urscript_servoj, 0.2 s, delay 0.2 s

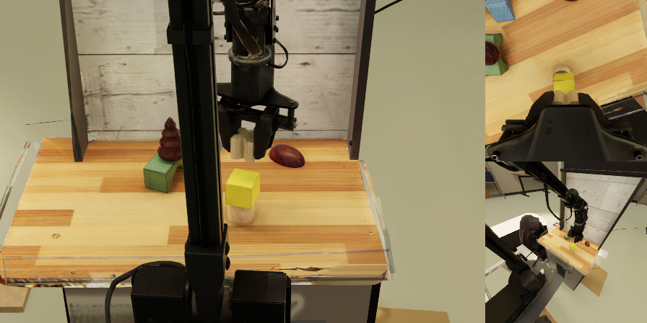R joints -6 -2 32 3 61 15, 256 -30 104, -1 1 -100, -40 -92 0, 24. Camera -371 -15 522, 82 -1 -58, -2 -100 0
servoj([-0.1062, -0.0334, 0.5598, 0.0449, 1.0619, 0.2607])
rq_move(137)

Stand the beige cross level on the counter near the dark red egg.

servoj([-0.1167, -0.0405, 0.5647, 0.0395, 1.0476, 0.2447])
rq_move(255)
